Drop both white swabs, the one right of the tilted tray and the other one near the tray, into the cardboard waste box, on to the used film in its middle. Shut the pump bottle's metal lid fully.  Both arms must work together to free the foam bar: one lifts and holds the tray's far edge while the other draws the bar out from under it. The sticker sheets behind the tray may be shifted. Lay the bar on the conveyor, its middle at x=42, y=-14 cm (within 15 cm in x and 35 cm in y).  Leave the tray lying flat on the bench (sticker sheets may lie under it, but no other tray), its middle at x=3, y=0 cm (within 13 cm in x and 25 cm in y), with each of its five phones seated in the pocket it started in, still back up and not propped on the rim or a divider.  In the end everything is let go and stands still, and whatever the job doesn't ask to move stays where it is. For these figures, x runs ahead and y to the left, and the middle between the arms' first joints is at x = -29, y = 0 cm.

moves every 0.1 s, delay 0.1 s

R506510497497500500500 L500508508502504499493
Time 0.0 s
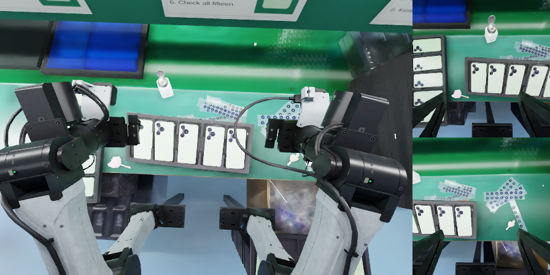C578 R551615279502587549600500495098 L445616280500588548600501499098

R512521495495501500500 L500516515504509498493
R521537491491501501491 L500529526508517496483
R527545489490501501491 L503536533510524494486
R532552486489500501488 L506543539512531492477
R533556486488499501492 L509547544514536491483
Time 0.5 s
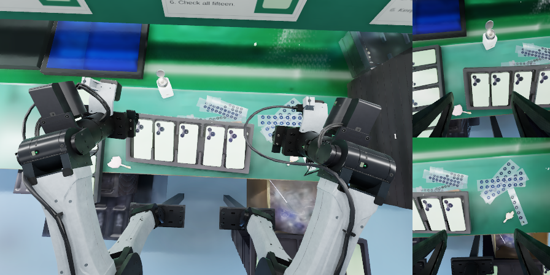C578 R560629274503593536600500491088 L442627290508583555599500486075

R534559485487498501490 L511549549515540490474
R534561486486498501493 L513546551516542489482
R535561485485498501490 L513535557516538490477
R537561484485499500493 L512527560515532491485
R537559484485499499490 L508509570516526493479
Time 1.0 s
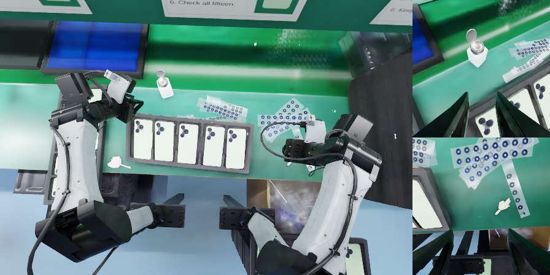C578 R574655268500599517599503488071 L442652312542574553584491446035

R535557483485499499493 L506494576518522494486
R529546485487499499494 L506487575517519495484
R524537487489499499500 L509489569514518495491
R516520492494499498500 L509489555512515495489
R509509496497499498500 L508490545511512496494
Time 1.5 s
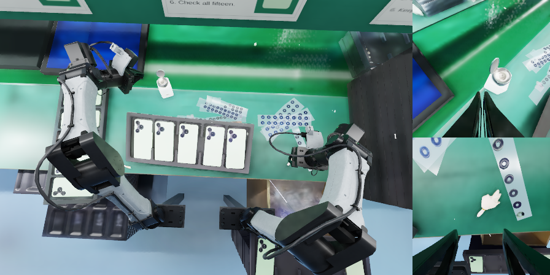C578 R585676262498600500599502487060 L441658340557565550570493428003

R504502498 L508488526509509497500
R504501500 L509486515508506497500
R503501500 L509486507506505497500
R503501500 L508487506505504497500
R502501499 L508488506505504498500
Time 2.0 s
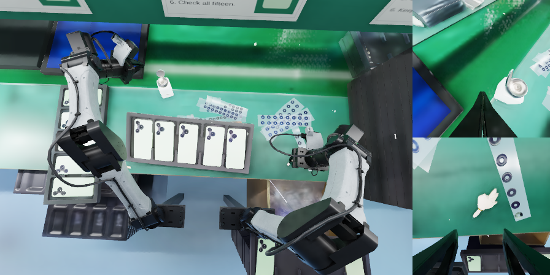C578 R587677262499600498599501488060 L441658348561562549565496424000

L508491505504504498500
L507494504503503498500
L505497502502502498500
L502499501
hold
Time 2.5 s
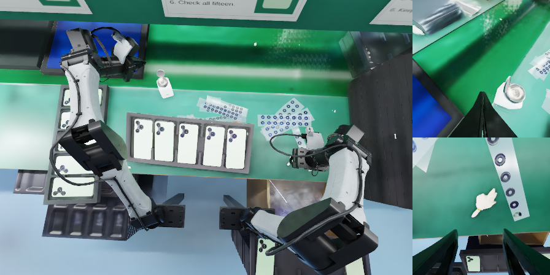C578 R587678261499600498599500488060 L443656349564559549563497422000

hold
hold
hold
hold
R501501502500506500500 L506503501
R501503503500512500500 L513507502
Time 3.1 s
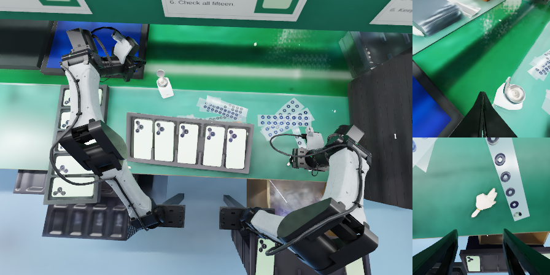C578 R587678261499600498599500487060 L443656350564558550562498422000

R502505504500520500500 L523513499
R502506505500525500500 L530517495495499499500
R502506505500528500500 L529511494495498500500
R502506506500529500500 L524502494496497500500
R502506506500530500500 L512491494498496501500
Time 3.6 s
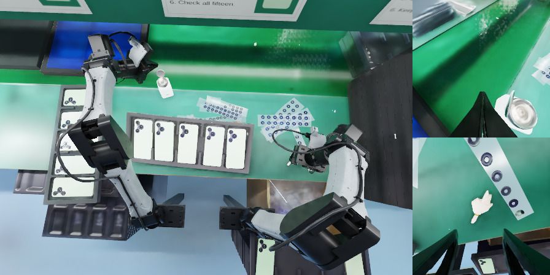C578 R588680263499600498594500465060 L453665352567557548560497420000

R502506506500531500500 L503485493499496502500
R502505506500531500500 L498482494500496502500
R502505506500531500500 L497483494500496502500
R503510507501526499500 L497485494500497502500
R503514508501521499500 L497485494500497502500
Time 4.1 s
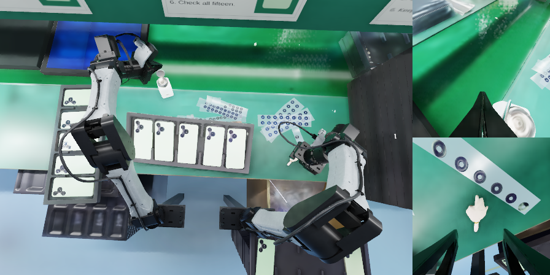C578 R590684264498600497576499435060 L456666352566558548561496421000

R501515505500516500500 L498486495501498502500
R498514502499511501500 L498490496
R498511502499507501500 L498497498
R498509502500504500500 L499503499
R498509502 L499505499
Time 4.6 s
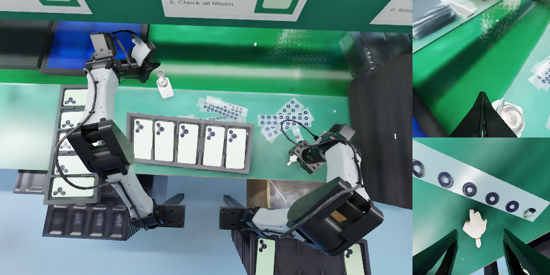C578 R591689265499600497565499424060 L455661351564558550562498422000

R498509501 L500505499
R498509502 L500504499
R498507501 L500503500
R498504501 L500502500
R498504501 L500502500
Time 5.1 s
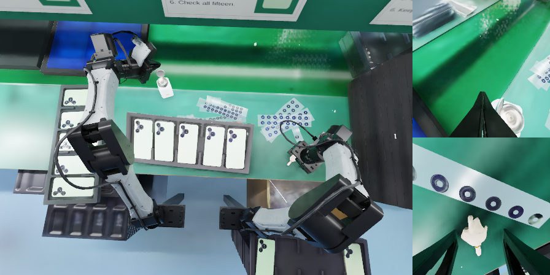C578 R591692265499600498565499424060 L455661350564558550562498422000

R498504501 L500502501
R498504501 L500502501
R498504501
R498504501
R498504501
R498504501
R498504501
R498504501
R498504501
R498504501
R498504501
R498504501499501501460 L500501495
R498504501499501501460 L500501490
R497504500499501501462 L500501484
R497504500499501501475 L501495481502500500500
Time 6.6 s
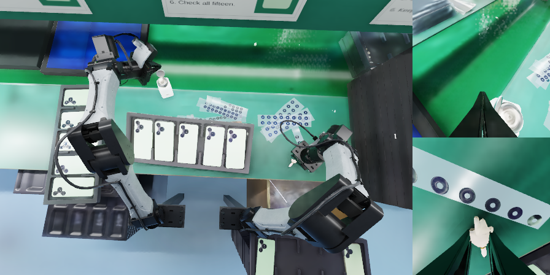C578 R591692265500600498564498424025 L456664349565559548562495422000

R496504500499501501476 L500485481505500501500
R497504500499501501476 L499478482507500502500
R497504500 L498479485507500502500
R497504500 L498485485505500501500
R497504500 L499491487504500501500
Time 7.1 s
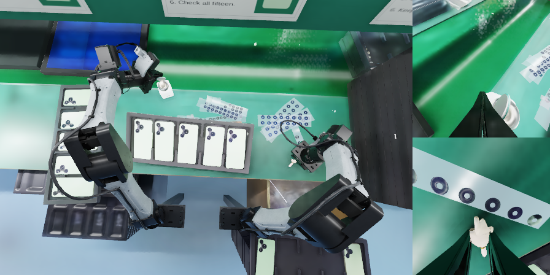C578 R591692265500600498564499423025 L457666342565560548562495422000

R497504500 L499494488504500501500
R497504500 L499495490504500501500
R497504500 L498496492505500501500
R497504500 L498496494504500501500
R497504500 L497496494
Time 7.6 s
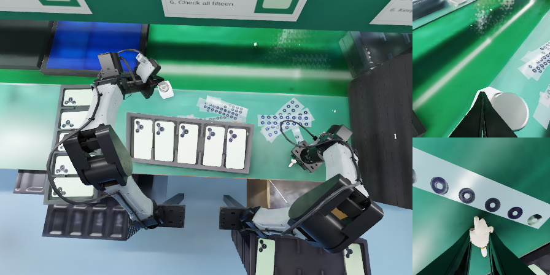C578 R591692265500600498564499423025 L457670339564560548562495422000

R497504500 L497495495
R497504500 L497497496502500500500
R497504500 L498500495
R497504500 L498502494
R497504500 L498503494
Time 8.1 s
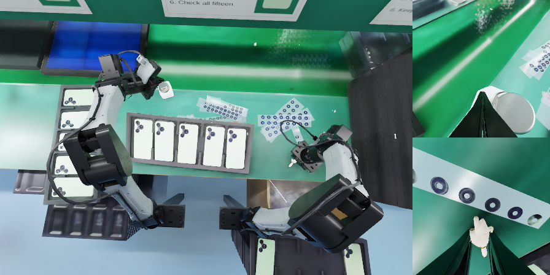C578 R591692265500600498564499423025 L457671339564559549562496422000

R497504500 L498502493
R497504500 L498502493
R497504500 L498502493
R497504500 L498502493
R497504500 L498502493
R497504500 L498502494
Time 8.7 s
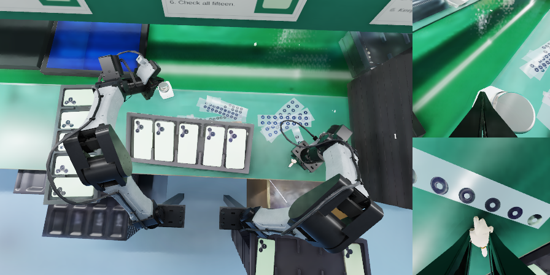C578 R591692265500600498564499423025 L457671339565558549562497422000

R497504500 L498502496
R497504500 L498502497
R497504500 L498502497
R497504500 L498502498
R497504500 L498502499
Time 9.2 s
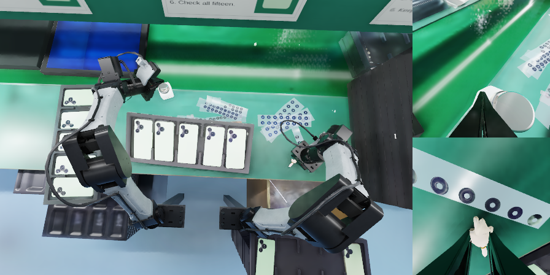C578 R591692265500600498564499423025 L457671338565558549562497421000

R497504500 L498502500
R497504500 L499502500
R497504500 L498502500
R497504500 L498502500
R497504500 L499502500
R497504500
R497504500
R497504500 L499496502
R497504500 L498491504
R496504500 L496489509
R497504500 L495488515
R497504500 L495489519503501500500
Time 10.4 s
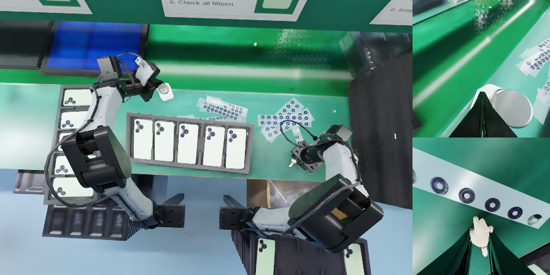C578 R591692265500600498564499423025 L456671337564561547563494423000

R497504500 L496490522505502499500
R497504500 L497491521505502498500
R497504500 L499491520505502498500
R497504500 L500491520505502498500
R497504500 L500490520506502498500
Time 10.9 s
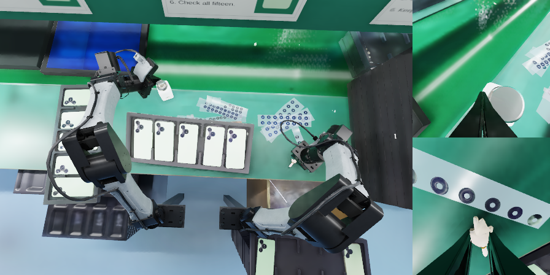C578 R591692265500600498564499423024 L454671340562563547564494423000

R497504500 L499491520506503497500
R497504500 L499491520505503497500
R497504500 L499490520505503497500
R497504500 L499488520506502497500
R497504500 L500482520507502497500
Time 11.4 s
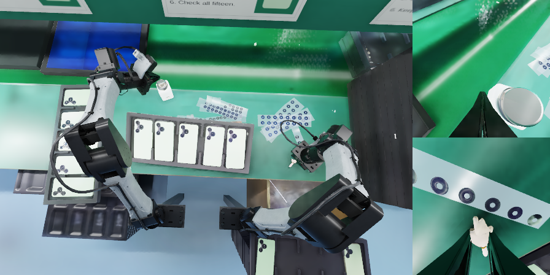C578 R591692265500600498564499423024 L452672344562563546564494423000

R497504500 L500478519506502497500
R496504500 L500473517506502497500
R497504500 L501469516506502497500
R497504500 L502471513506502497500
R497504500 L503474511506502497500
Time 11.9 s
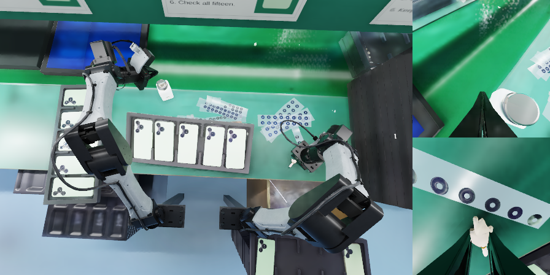C578 R591692265500600498564499423024 L452667346562563547564494423000

R497504500 L503480510506502497500
R497504500 L503481511506503497500
R497504500 L503481511507502497500
R497504500 L503482512507502497500
R497504500 L503484511507502497500
